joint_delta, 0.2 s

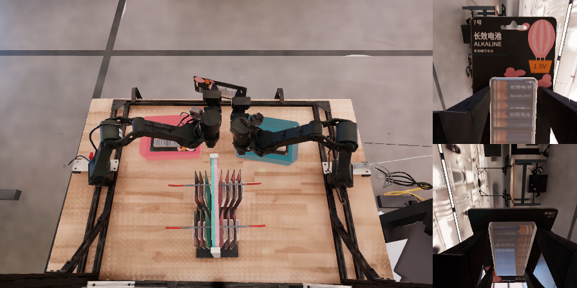R joints -10 111 65 43 77 93, 244 -65 239, 100 4 -1, -1 0 -100, 50. L joints 13 121 79 38 -75 -92, 269 20 239, 100 -4 -1, 1 0 100, 50. Camera -312 -7 1026, 42 2 -91, 1 -100 -1

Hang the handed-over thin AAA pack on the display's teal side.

R500500500500500500458 L500500500500500500459
